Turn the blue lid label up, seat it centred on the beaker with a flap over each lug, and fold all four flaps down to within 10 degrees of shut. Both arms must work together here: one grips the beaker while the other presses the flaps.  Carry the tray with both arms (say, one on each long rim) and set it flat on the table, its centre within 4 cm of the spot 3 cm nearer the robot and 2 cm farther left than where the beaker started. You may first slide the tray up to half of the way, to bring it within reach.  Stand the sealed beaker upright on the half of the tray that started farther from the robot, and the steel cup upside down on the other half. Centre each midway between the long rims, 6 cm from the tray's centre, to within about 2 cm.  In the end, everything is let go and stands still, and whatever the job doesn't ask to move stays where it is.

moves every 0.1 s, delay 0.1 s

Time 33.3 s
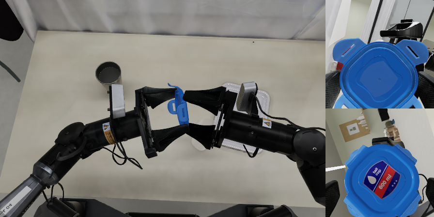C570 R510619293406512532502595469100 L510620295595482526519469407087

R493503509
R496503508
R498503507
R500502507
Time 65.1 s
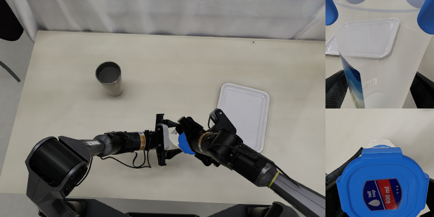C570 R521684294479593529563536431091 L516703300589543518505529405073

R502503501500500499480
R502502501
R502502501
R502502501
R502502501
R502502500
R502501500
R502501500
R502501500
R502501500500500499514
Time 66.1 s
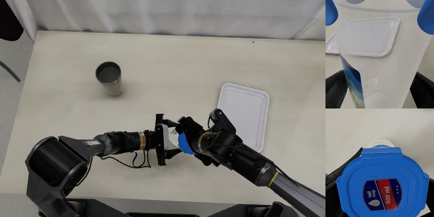C570 R521684294479593529563536431091 L516703300588543518505529405073

R501501500500500499509
R501501500500500499507
R497496498 L499502501
R496494497 L498503502
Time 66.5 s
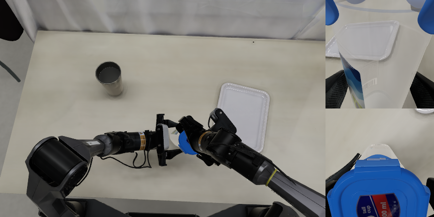C570 R523686294482594529564534431098 L517702299589541518505529404073

R496495498 L498503502
R497487496 L498503501
R499480495 L498503501
R500474494 L498503501
R500471493 L499502501
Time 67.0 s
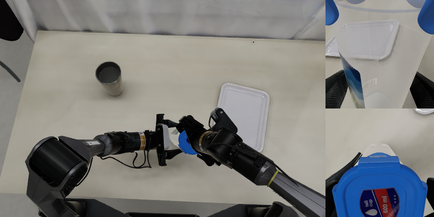C570 R523682294482594529564534431098 L517703299589542518505529404073

R501471492
R501472491
R500480493505478496500
R498487495509457489500
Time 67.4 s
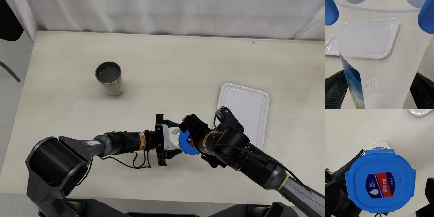C570 R525675292483594529567533434098 L516703299589542518505529404073

R497492497513441484500
R496494498514436482500
R496494498515435482500
R496494498515435482500
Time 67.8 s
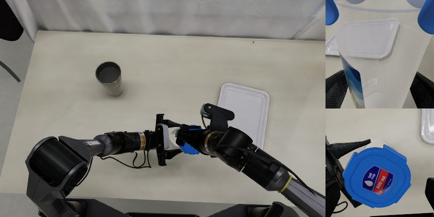C570 R525675292483594528598519496098 L516703299589542518505529404073

R496494498515435482500
R497494498515434482500
R497494499511455489500
R497494499506476495500
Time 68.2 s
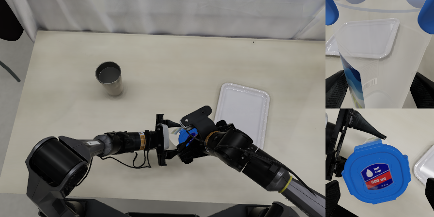C570 R525675292482594528578496562098 L516703299589542518505529404073

R497495499502493500500
R496495499501498502500
R497495499
R497495499
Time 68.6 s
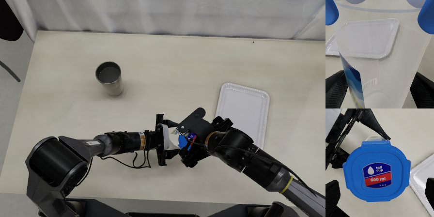C570 R525674292482594528575494566098 L516703299589542518505529404073

R497496499
R497496499
R497497500
R497498500
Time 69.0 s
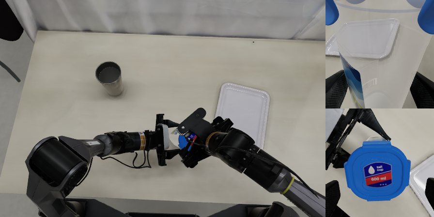C570 R525674292481594529575494566098 L516703299589542518505529404073

R498499500
hold
hold
hold
hold
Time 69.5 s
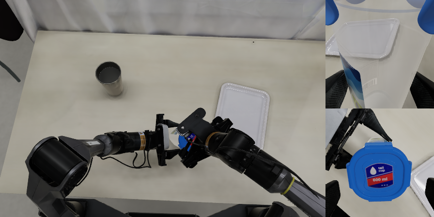C570 R525673292481594529574495567098 L516703299589542518505529404073

hold
R497505501
R495510502498500500500
R494516504
R496521504
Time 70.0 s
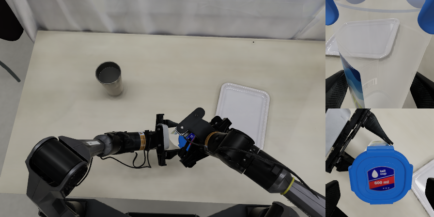C570 R523673292479593530574496567098 L516703299589542518505529404073

R498522504
R500521504
R500519504
R501518504
